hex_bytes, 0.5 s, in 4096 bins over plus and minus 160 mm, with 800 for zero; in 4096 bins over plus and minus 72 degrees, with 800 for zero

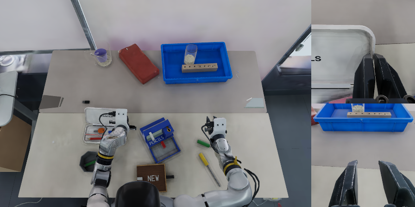R 245 912 347, -9 34 94, 100 0 10, 24. L -142 970 378, 5 63 78, 100 -1 -5, 3. Camera 1039, 0 91 42, 100 0 0

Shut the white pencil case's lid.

800800800800800800B437C57FC75E8019767FDFFF
